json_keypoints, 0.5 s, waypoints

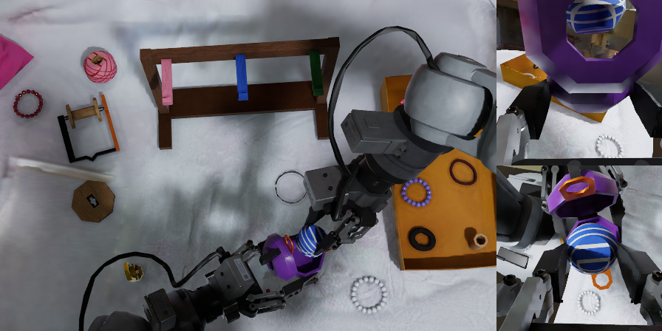R 357 -40 295, -38 42 -82, 91 31 -27, 43. L 341 -27 229, 51 -85 -12, -85 -52 13, 64. Camera 146 40 1229, 32 2 -95, 7 -100 0
{"right": {"points": [403.1, -90.0, 393.7, 328.5, -49.2, 303.3, 386.0, -29.9, 286.5]}, "left": {"points": [280.2, 76.0, 242.5, 305.6, -48.3, 233.9, 376.6, -4.7, 223.3]}}

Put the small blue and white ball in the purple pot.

{"right": {"points": [398.4, -84.6, 372.0, 343.3, -37.2, 275.9, 361.6, -31.1, 270.6]}, "left": {"points": [280.4, 75.9, 243.0, 322.8, -37.9, 231.5, 359.4, -15.5, 226.0]}}
